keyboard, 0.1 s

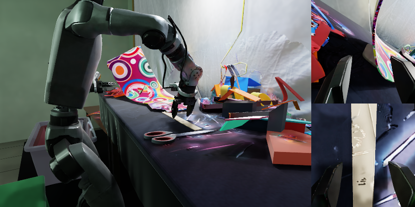R 95 198 728, -14 93 34, 92 0 39, 53. L -239 144 1157, 96 -4 27, 21 -53 -82, 46. Camera 220, 0 21 98, 100 0 0

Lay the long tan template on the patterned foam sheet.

R> f1 L> x1
